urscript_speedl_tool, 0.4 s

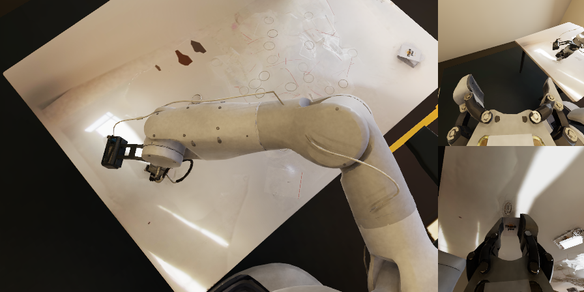R -149 1028 274, -22 97 3, 18 1 98, 29. L -450 743 -122, -23 26 94, 97 0 23, 126. Camera 1061, 0 95 30, 100 0 0

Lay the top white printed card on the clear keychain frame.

speedl(in_tool([-0.005, 0.000, 0.025, -0.01, 0.00, -0.01]), a=5) # right
rq_move(209) # right
speedl(in_tool([0.000, 0.000, 0.000, 0.00, 0.00, 0.00]), a=5) # left
rq_move(0) # left
